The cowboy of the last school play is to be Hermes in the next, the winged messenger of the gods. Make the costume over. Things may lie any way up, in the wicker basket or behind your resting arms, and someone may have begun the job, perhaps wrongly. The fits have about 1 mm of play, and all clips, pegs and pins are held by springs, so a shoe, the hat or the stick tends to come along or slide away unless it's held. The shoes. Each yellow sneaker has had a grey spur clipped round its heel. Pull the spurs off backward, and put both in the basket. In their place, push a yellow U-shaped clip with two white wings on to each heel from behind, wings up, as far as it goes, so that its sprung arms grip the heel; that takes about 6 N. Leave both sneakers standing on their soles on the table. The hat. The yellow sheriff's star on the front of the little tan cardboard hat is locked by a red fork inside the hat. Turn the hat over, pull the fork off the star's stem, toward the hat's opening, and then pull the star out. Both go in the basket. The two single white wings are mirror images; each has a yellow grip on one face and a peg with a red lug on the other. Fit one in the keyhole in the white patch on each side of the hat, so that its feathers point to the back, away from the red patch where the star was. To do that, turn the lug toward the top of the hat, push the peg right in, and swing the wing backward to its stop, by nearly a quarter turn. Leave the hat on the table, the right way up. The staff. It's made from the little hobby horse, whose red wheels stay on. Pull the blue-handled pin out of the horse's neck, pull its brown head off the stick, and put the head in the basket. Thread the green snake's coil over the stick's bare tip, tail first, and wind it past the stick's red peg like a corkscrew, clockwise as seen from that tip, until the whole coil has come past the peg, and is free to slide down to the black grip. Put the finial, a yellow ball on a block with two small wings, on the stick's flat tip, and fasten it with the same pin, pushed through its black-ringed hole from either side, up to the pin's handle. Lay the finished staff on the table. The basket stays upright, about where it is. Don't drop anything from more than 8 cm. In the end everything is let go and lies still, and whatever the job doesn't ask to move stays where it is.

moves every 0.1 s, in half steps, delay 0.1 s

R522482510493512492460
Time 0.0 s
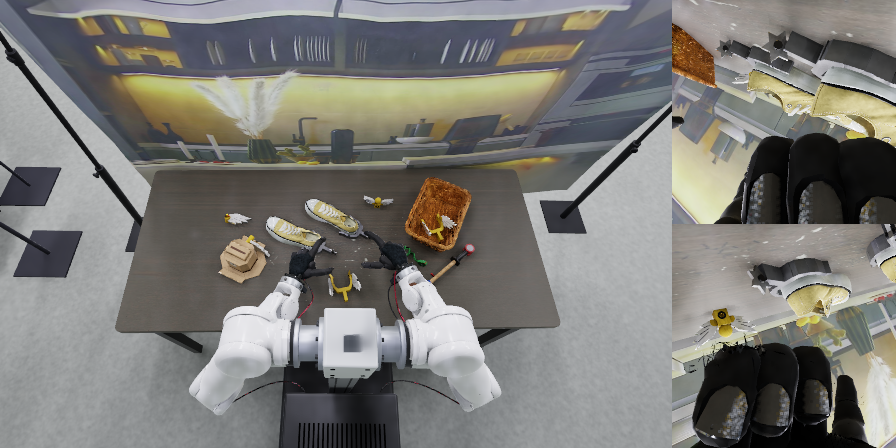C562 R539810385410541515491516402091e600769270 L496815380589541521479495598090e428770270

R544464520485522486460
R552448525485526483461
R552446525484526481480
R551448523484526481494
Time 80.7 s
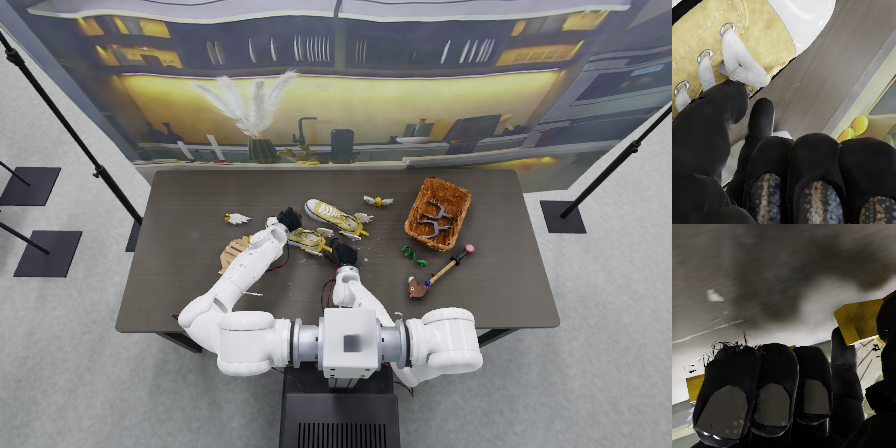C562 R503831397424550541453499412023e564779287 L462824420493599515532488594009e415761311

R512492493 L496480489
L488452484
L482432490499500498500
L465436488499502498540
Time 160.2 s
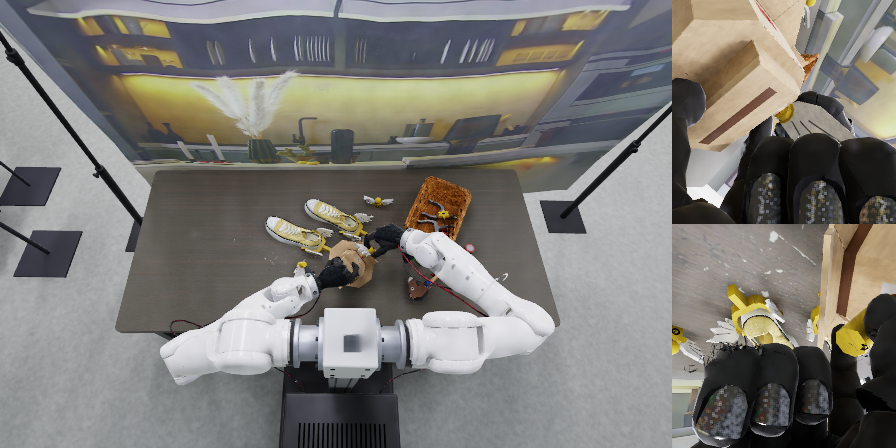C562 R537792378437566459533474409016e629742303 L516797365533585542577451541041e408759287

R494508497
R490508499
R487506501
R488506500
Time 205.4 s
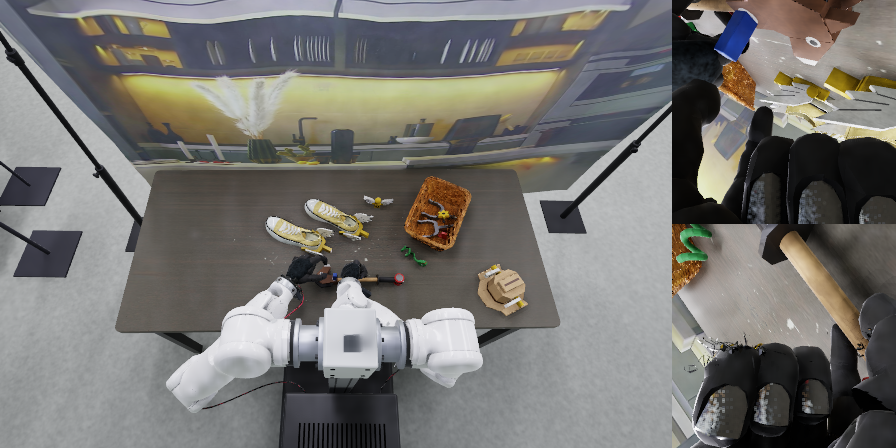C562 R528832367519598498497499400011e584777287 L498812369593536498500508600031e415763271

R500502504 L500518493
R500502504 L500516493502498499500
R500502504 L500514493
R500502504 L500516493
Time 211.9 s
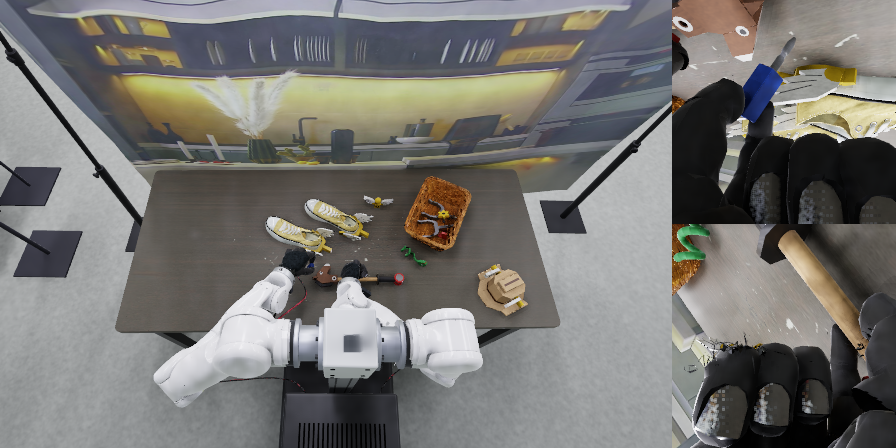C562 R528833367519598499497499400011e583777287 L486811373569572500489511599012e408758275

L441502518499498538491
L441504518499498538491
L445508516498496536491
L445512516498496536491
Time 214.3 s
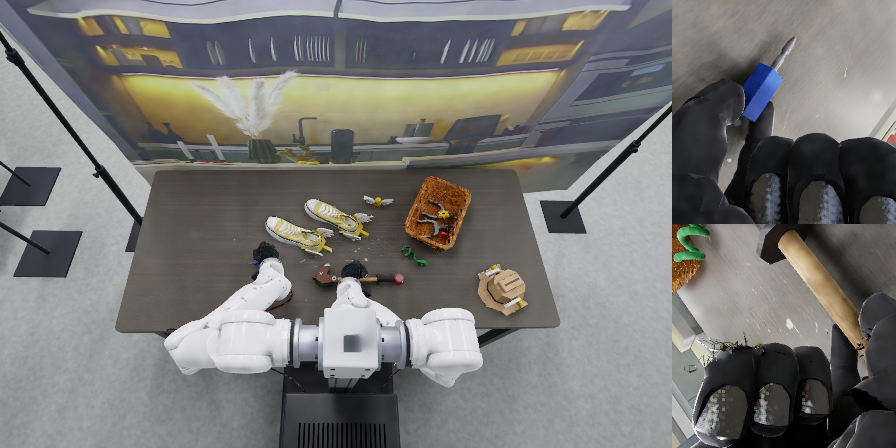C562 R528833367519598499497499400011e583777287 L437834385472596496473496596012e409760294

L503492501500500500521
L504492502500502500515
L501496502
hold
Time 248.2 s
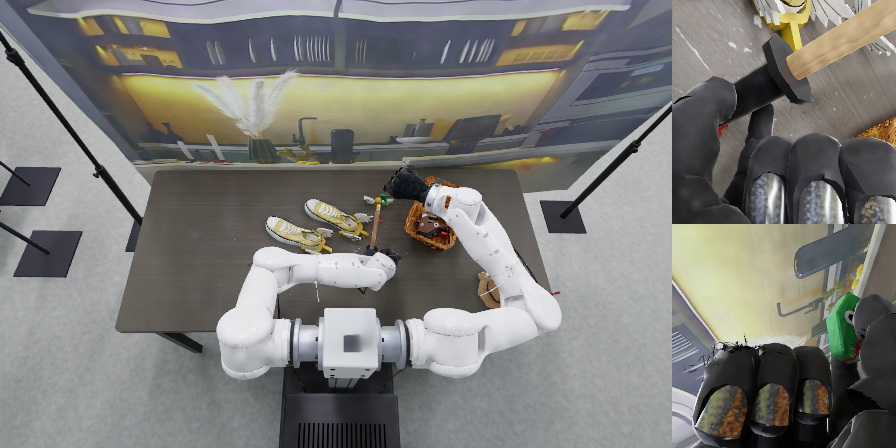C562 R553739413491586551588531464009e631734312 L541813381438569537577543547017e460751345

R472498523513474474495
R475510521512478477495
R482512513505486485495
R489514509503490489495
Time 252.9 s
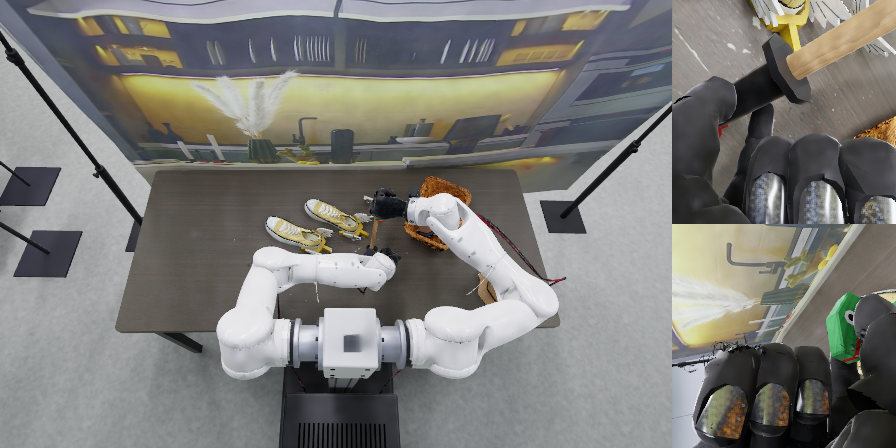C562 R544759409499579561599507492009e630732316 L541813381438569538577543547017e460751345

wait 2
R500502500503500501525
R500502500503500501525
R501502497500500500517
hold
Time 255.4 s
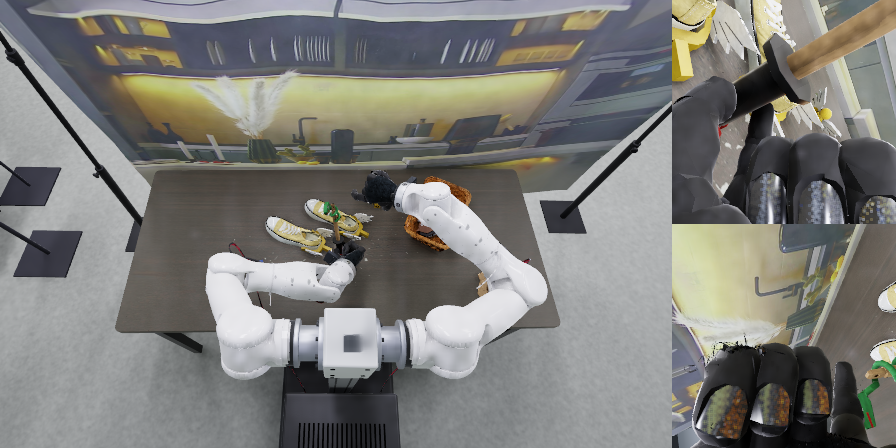C562 R536736407507589545591513461078e624731327 L511808389447565555577510563017e429749339

R465472523484528512500 L502502496
R466478525485528511500e456488551
R465492523485530511500e454490548
R465498523484528509500
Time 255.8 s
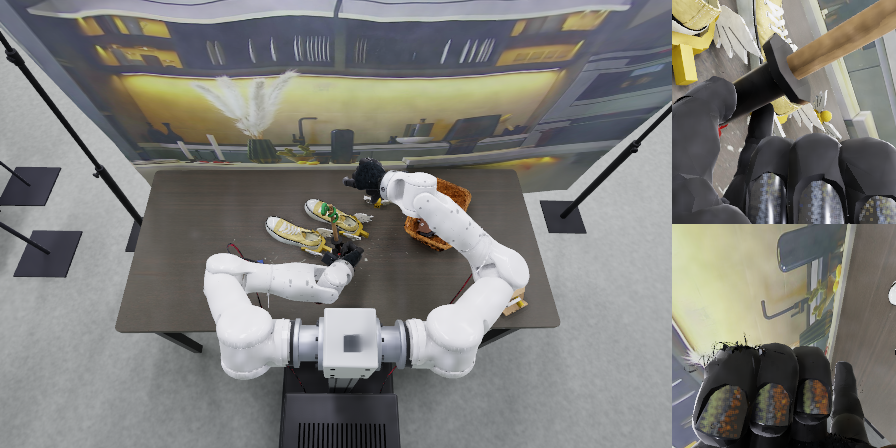C562 R529732411508594532579514440078e615731338 L511808389447565555577509563017e428749339

R462512522483528510500
R465516523483530510500
R467524519483526510500
R471520517486522508500
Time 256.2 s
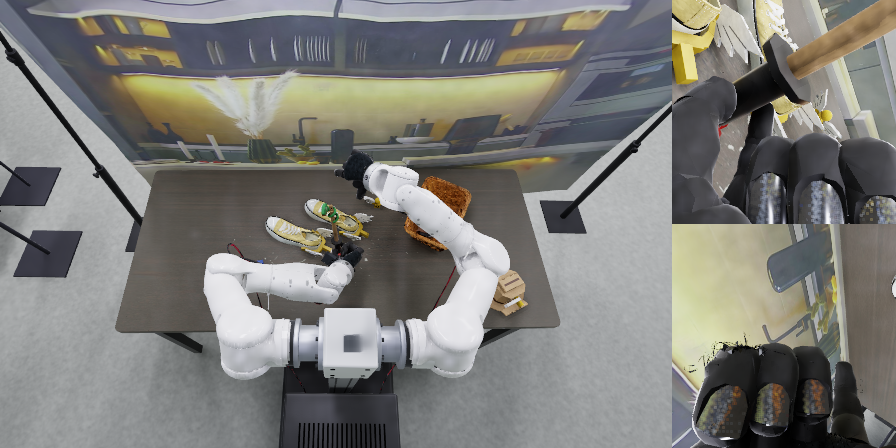C562 R523734415506598518563511423078e605732345 L511808388447565555577509563017e428749339

R479518515490518506500
R486508508495508503500
R491508508497508502500
R489508509495510503500
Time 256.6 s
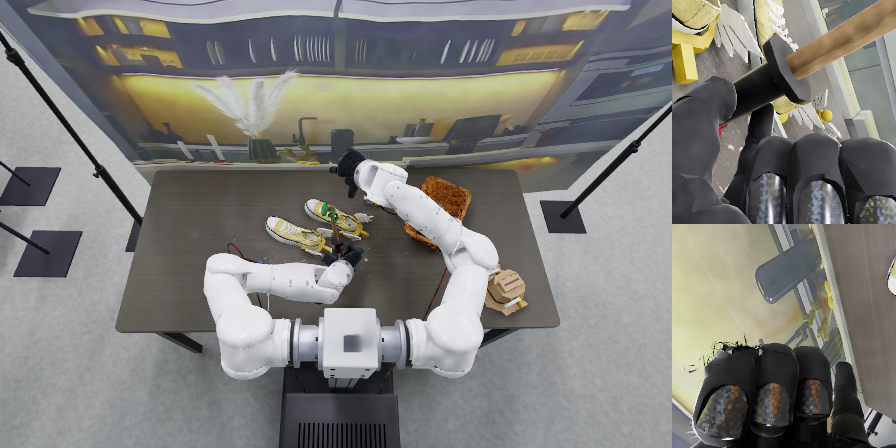C562 R519737418503599511554508416078e598733348 L511808388447565555577509563017e428749339

R486510508495510503500
R489508509495510503500
R491508508495508503500
R491506508495508503500
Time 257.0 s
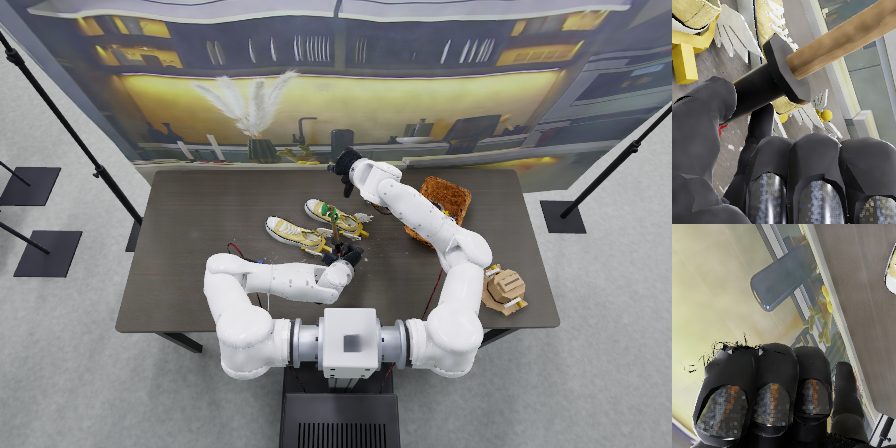C562 R517739419502600507548505413078e595733350 L511808388447565555577509563017e428749339

R492504507497506502500
R496500505
hold
hold
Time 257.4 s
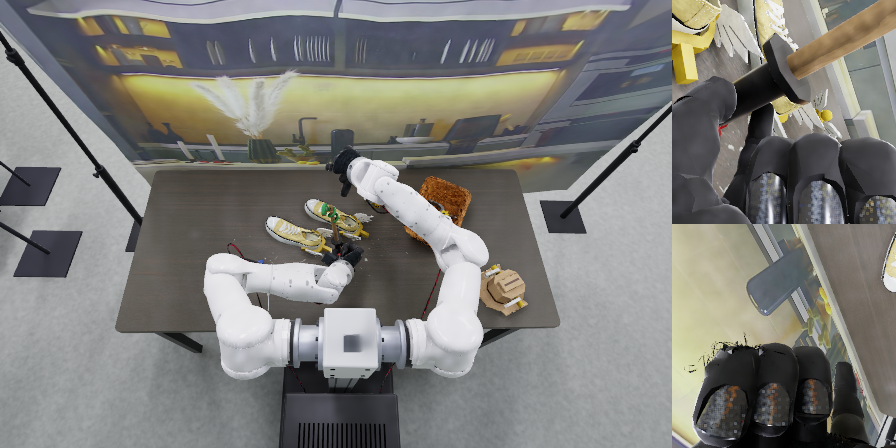C562 R516740420500600504545504411079e593734350 L511808388447565555577509563017e428749339

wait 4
R504528491
R507556484
R494556466
R480536454
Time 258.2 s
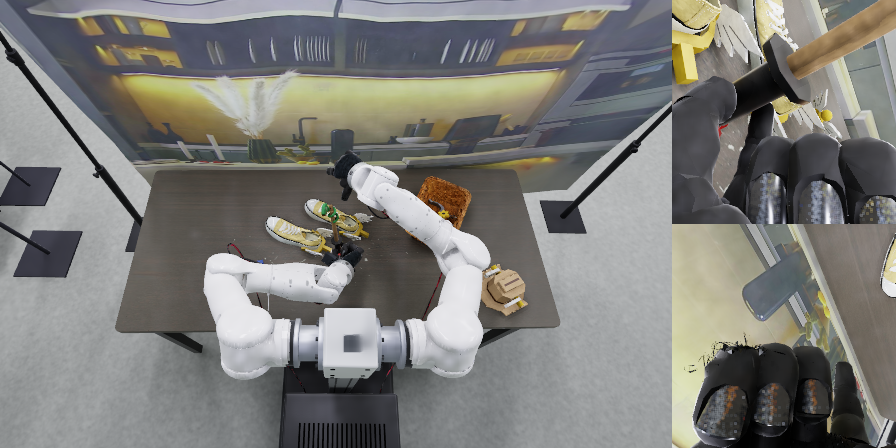C562 R516746418501600505545504411079e594736349 L511808388447565555577509563017e428749339

R457514454
R441506458
R430504479
R428508496
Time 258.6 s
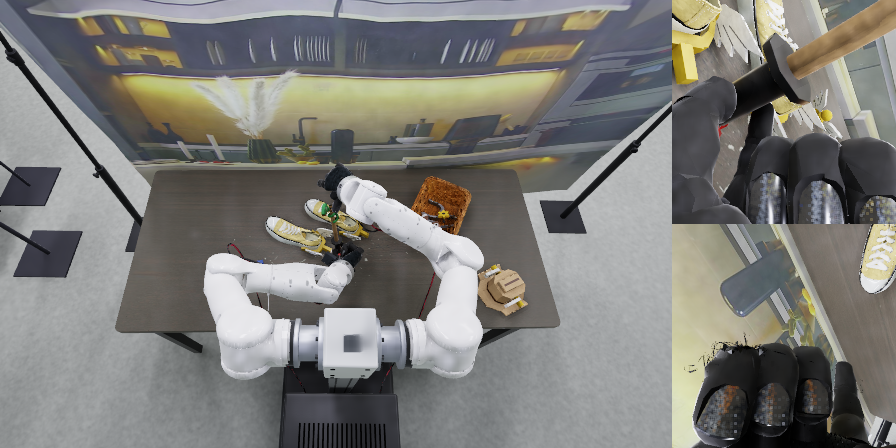C562 R507749410501600505545504411079e590739349 L511808388447565555577509563017e428749339

R437518519
R444522531
R461526548
R473528557
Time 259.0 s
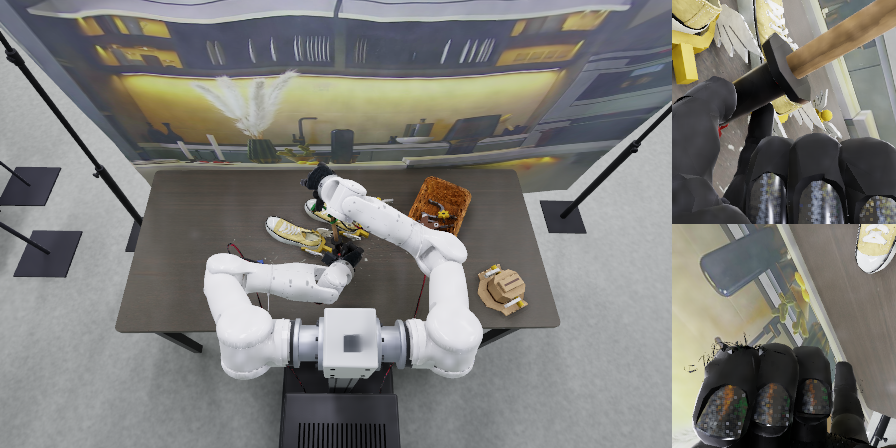C562 R495752414500600505545504411079e580738352 L511808388447565555577509563017e428749339

R498528564
R512526565
R535520560
R549514552
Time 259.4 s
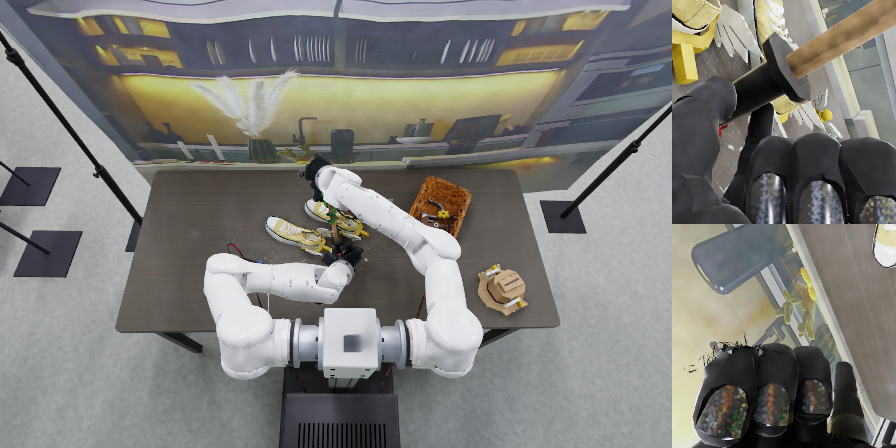C562 R494758427501600505546504411079e577737353 L511808388447565555577509563017e428749339

R564506534
R569502520
R569496499
R566494482
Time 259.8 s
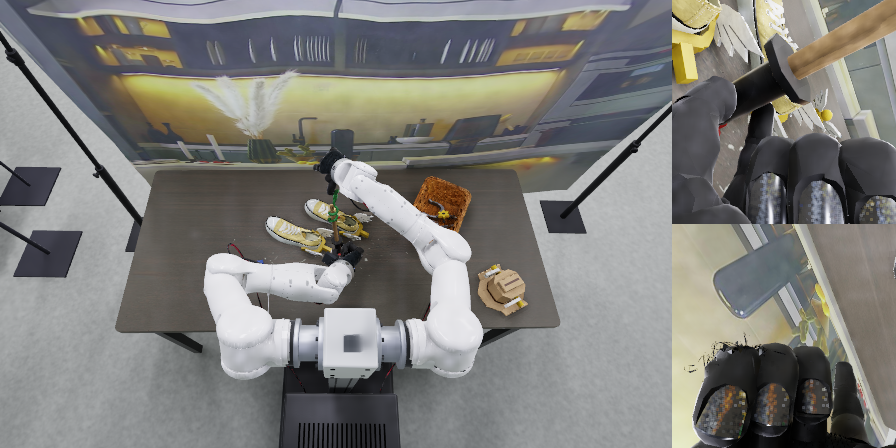C562 R507759433501600505545504411079e584737352 L511808388447565555577509563017e428749339

R557490462
R546488448
R524486435
R508486430
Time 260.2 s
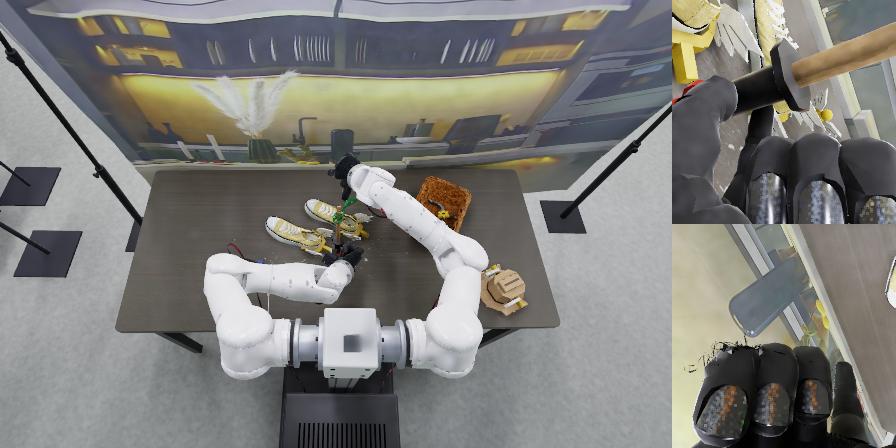C562 R518757425501600505545504411079e595739347 L511808388447565555577509563017e428749339

R485490430e507522484
R470492434e490522492
R450498446
R440502457
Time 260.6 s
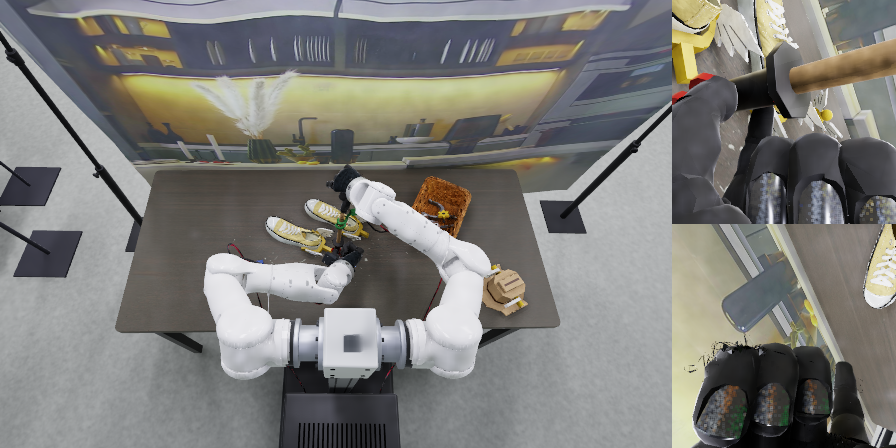C562 R515754412501600505544504410079e596742345 L511808388447565555577509563016e428749339

R431514473
R429518490
R436522514
R442526532
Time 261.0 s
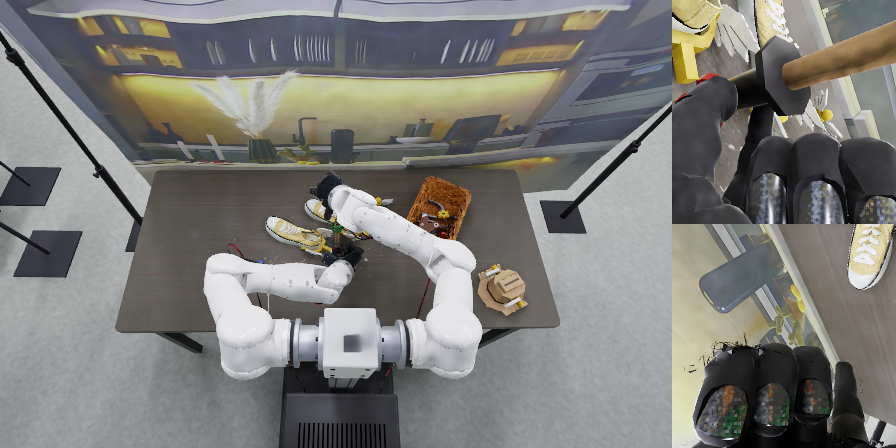C562 R501757409500600505545504411079e587743347 L511808388447565555577510563015e428749339

R459528549
R473528557
R498526564
R512526565
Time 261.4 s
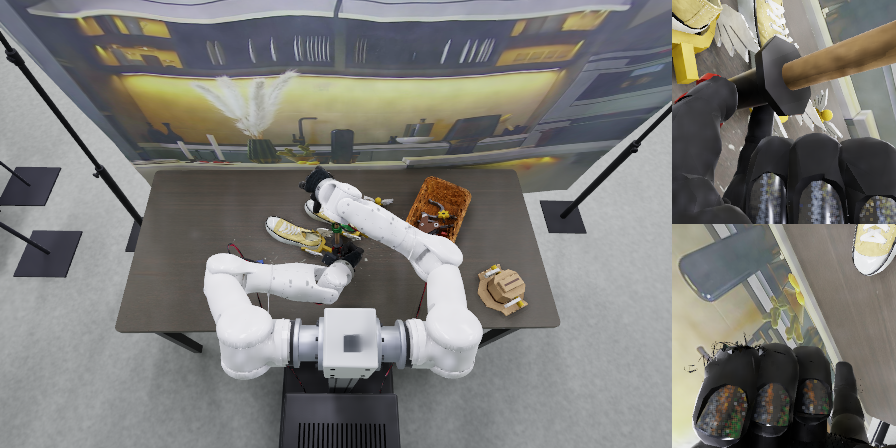C562 R494762418500600505546504411079e579742350 L511808388447565555577510563015e428749339

R534522559
R546516552
R563508537
R571502523
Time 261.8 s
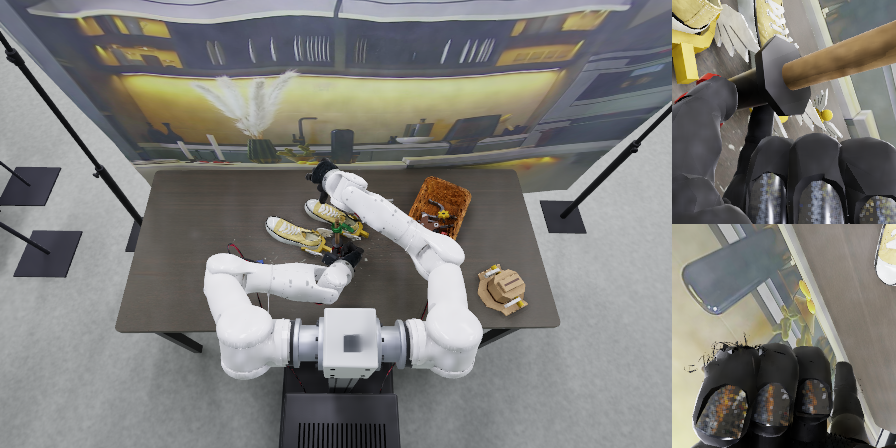C562 R500766429501600505546504411079e581741350 L511808388447565555577510563015e428749339

R569496499
R565492480
R554488461
R547486449e550518466
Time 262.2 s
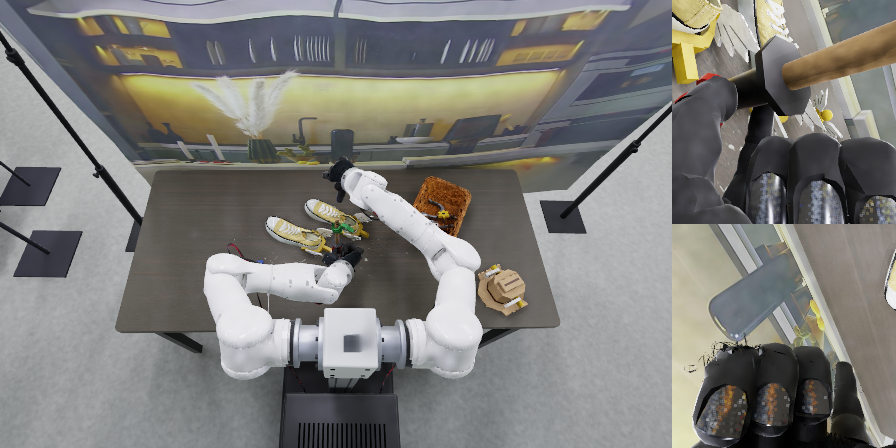C562 R514765429501600505545504411079e591742347 L511808388447565555577509563015e428749339

R523480440e535518473
R509478444
R500482461
R496456493
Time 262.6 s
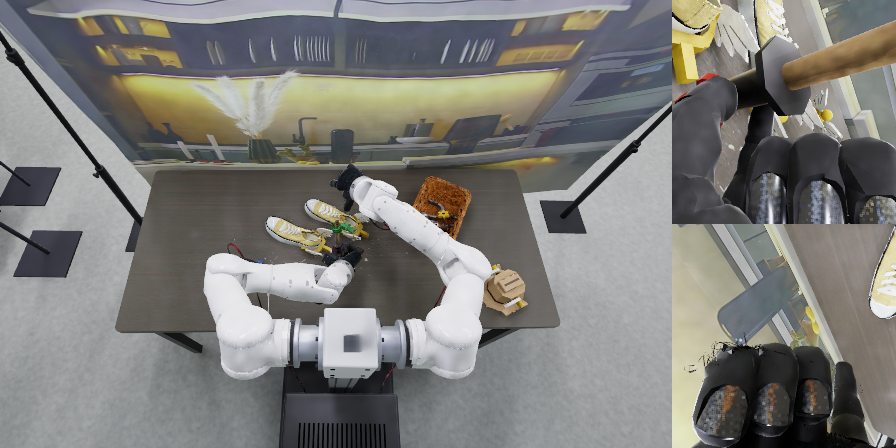C562 R519761418501600505545504411079e597743343 L511808388447565555577509563015e428749339

R490424515
R492436518
R498476508
hold
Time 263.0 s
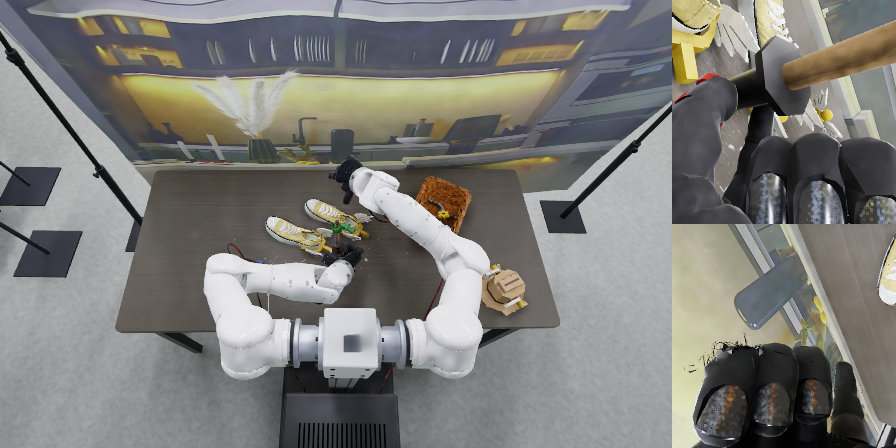C562 R518751420501600505545505411079e595739347 L511808388447565555577509563015e428748339

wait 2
R501456513491496501500 L488470530503494501490
R502410527485492502500 L476440563506488503490
R506372545486492504500 L471422584511484503490
R506376543481492504500 L471424584511482503490
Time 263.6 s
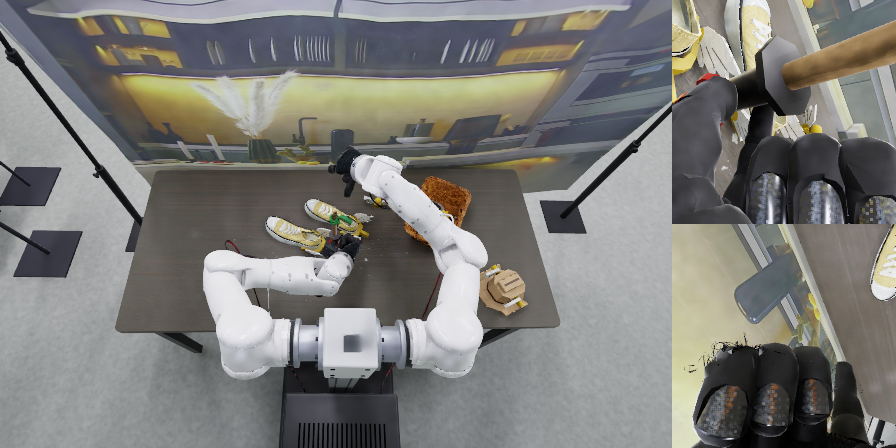C562 R518741422501600496550497413079e592734350 L508801396444563554574509567015e428746341

R506442529488496503500 L469448578511484503490
R502508515495498503500 L475466572509486504490
R499550503494498501500 L476480565507486505490
R503532501 L477496567509486504490
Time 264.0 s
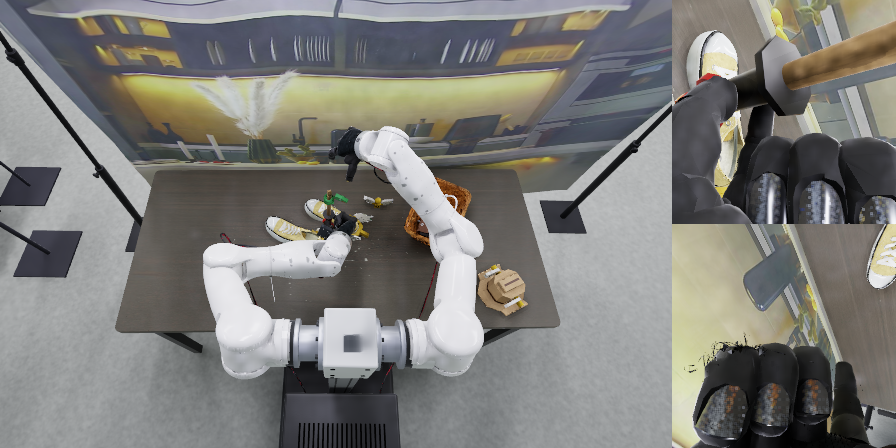C562 R518733426499599488553491416079e588725355 L502792411437558551566506575015e429742344

R502510499 L474514566509486504490
L475522561506486503490e526516501
L483516538504490502490e518514499
L487518529503492501490
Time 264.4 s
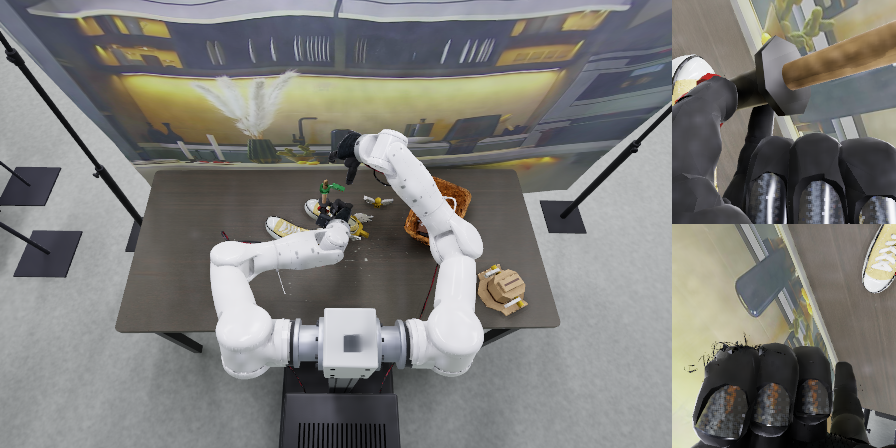C562 R518736426499599487553490416079e588727354 L498793423431554548558502581015e434743345

L489520529504494502490
L488520528504494502490
L492518521
L493516516501496502490
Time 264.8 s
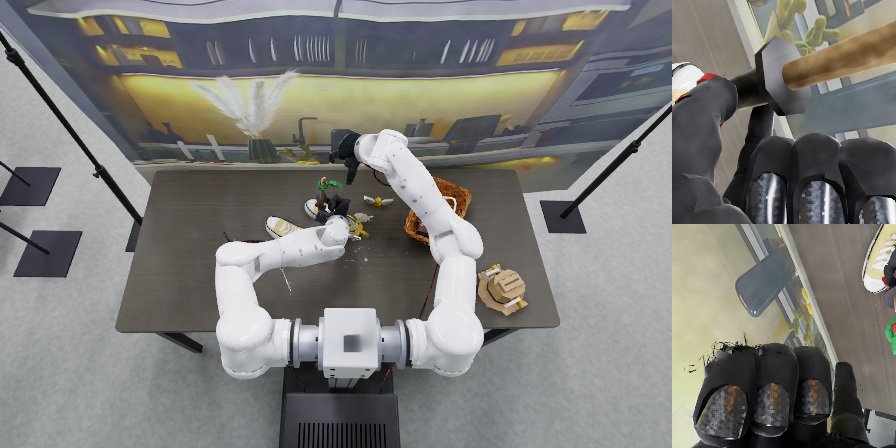C562 R518736426499599487553490416079e588727354 L496796429429552547555501583015e437744346

L494512513
Re505490501 L494510510501496502490
Re505490501 L494510510
L494510510501498502490
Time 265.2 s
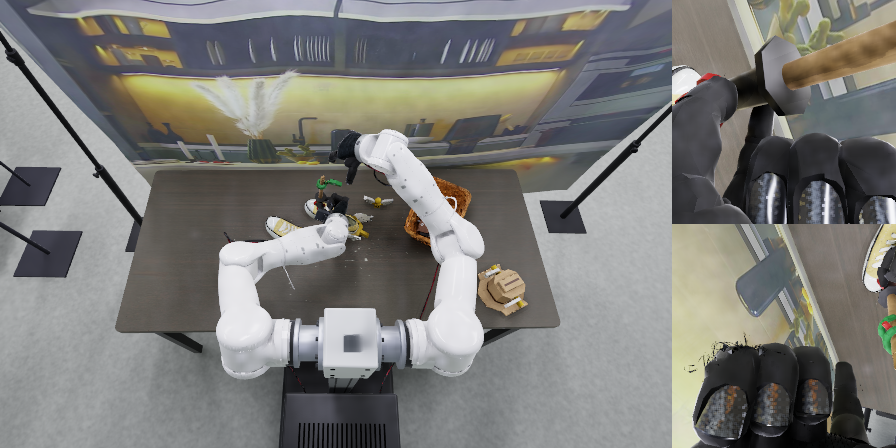C562 R518736426499599487553490416079e588726354 L495798432427551545553500585015e439745346

L497510511
L499508505
L500504500
hold
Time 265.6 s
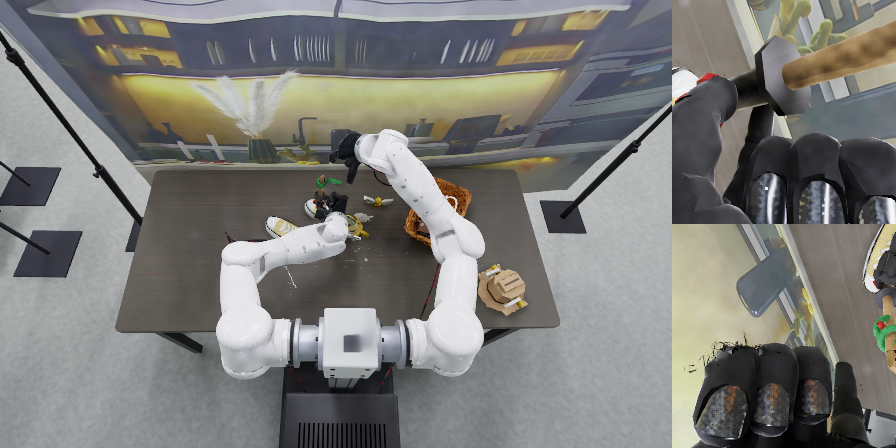C562 R518736426499599487553490416079e589726354 L494799434427551545552500585015e440745346

hold
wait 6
R500528507
R499556514
R516562495
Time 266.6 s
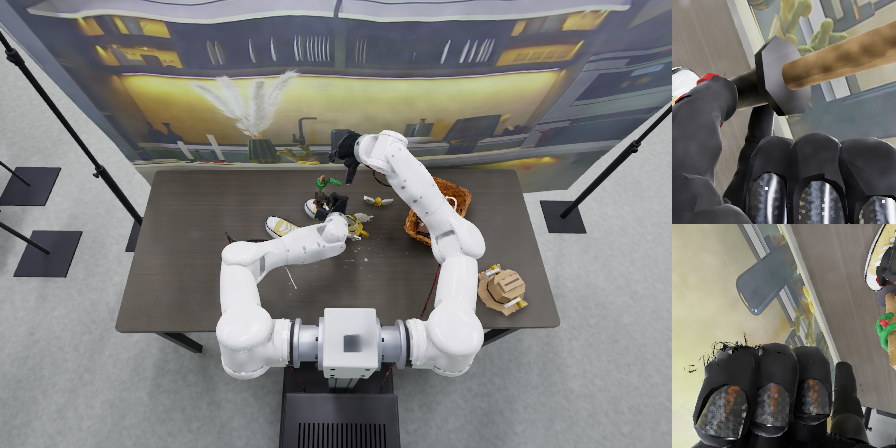C562 R518738428498599488553491416079e590727354 L494799433427551545552501585015e440745346

R528548472
R524528451
R515520438
R497514435
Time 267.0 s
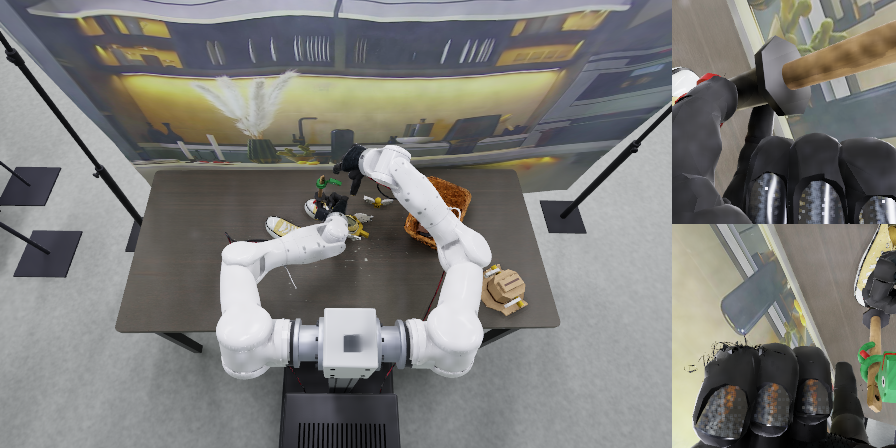C562 R522747421499599487553490415079e595733350 L494799433426551545552501585015e440745346

R483514436
R462512443
R451514452
R438510469
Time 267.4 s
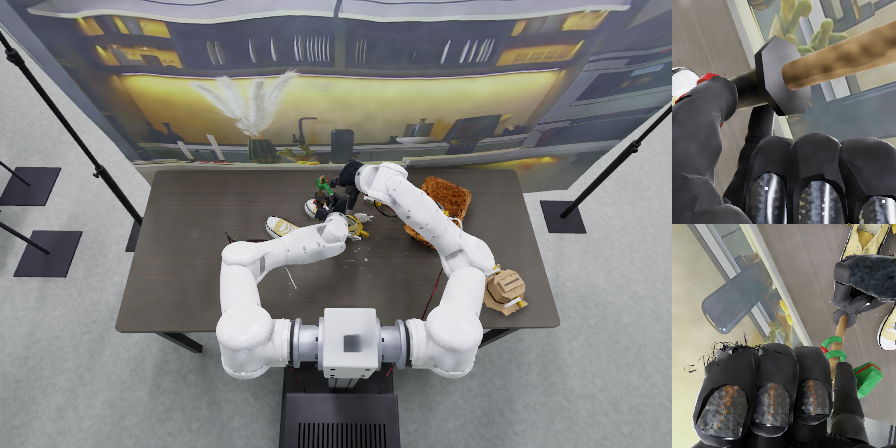C562 R518749410498599487552490415079e596736347 L494799433426551545552501585015e440745346

R433506484
R434502506
R437498523
R448496542
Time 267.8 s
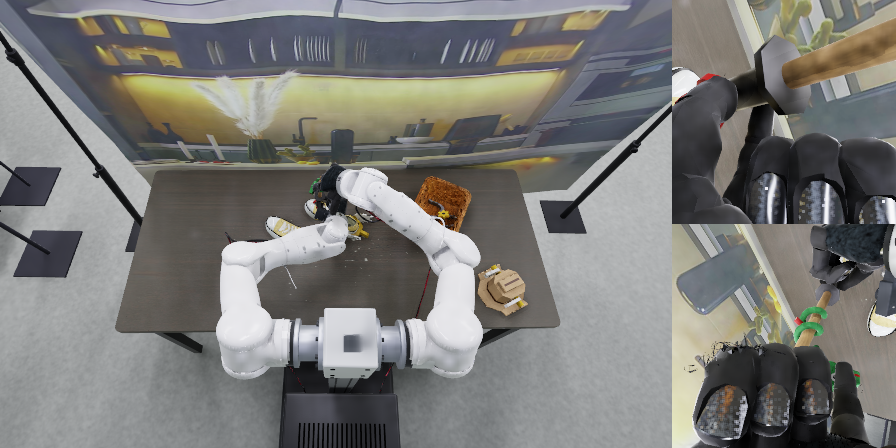C562 R504750408499599487553490416079e588737351 L494799433426551545552501585015e440745346

R459494552
R479494563
R493494567
R516496567
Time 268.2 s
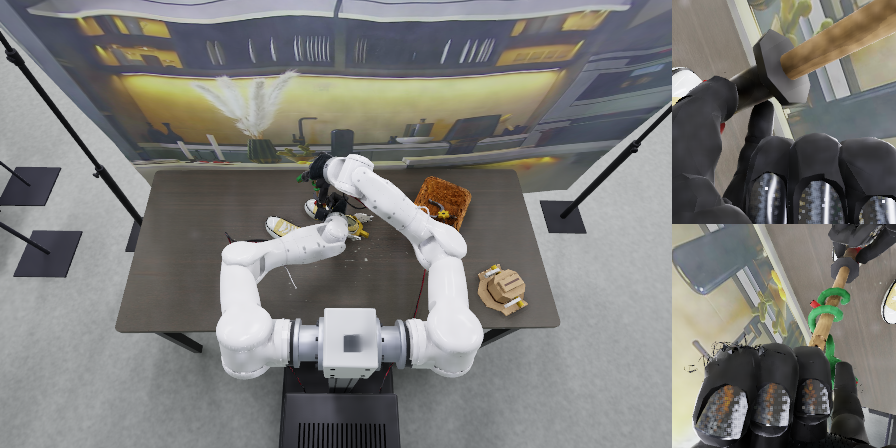C562 R497748419498599487554490416079e579732355 L494799433426551545552501585015e440745346

R530496563
R548500553
R558502543
R567508523
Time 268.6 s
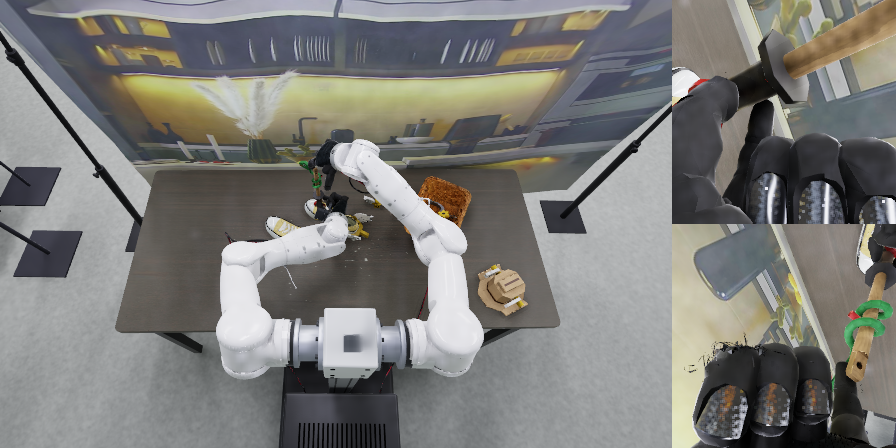C562 R503748430499599487553490416079e579729356 L494799433426551545552501585014e440745346

R569510506
R563516484
R556518469
R545512455
